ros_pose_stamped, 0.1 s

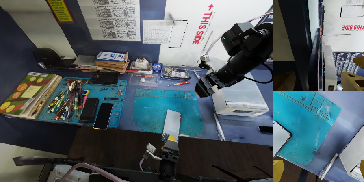R 342 -241 171, 13 8 -99, 51 -86 0, 93. L 163 -104 9, 98 -17 -2, 2 0 100, 55. Camera 56 9 565, 53 9 -84, 10 -99 -5
right_pose: {position: {x: 0.3417, y: -0.2411, z: 0.1711}, orientation: {x: -0.961, y: -0.265, z: -0.072, w: 0.022}}
right_gripper: {position: 0.0932}
left_pose: {position: {x: 0.1630, y: -0.1039, z: 0.0091}, orientation: {x: 0.547, y: 0.459, z: 0.450, w: 0.537}}
left_gripper: {position: 0.0553}

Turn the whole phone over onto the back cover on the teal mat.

right_pose: {position: {x: 0.3514, y: -0.2416, z: 0.1868}, orientation: {x: -0.950, y: -0.298, z: -0.091, w: 0.031}}
right_gripper: {position: 0.0940}
left_pose: {position: {x: 0.1630, y: -0.1040, z: 0.0091}, orientation: {x: 0.547, y: 0.459, z: 0.450, w: 0.537}}
left_gripper: {position: 0.0567}
